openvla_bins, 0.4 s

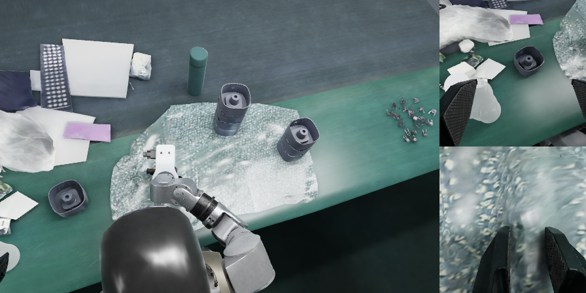R -154 62 894, -11 -23 97, 99 1 12, 25. L -404 181 514, -6 -48 87, 99 8 11, 82. Camera 865, 14 -43 -89

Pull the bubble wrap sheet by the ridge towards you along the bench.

122 128 128 129 128 127 0 128 128 128 128 128 128 255
